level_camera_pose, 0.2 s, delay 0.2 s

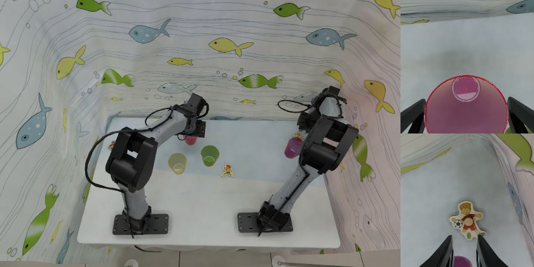R 474 819 491, 7 99 14, 91 0 -41, 25. L -30 806 473, 4 94 34, 100 -1 -9, 84. Camera 891, 1 87 50, 100 -2 0
R619705373507599514591500459025 L492702368504594534600499491084

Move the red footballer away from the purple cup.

R619717371506599513591500458025 L493696370506592538599498490096
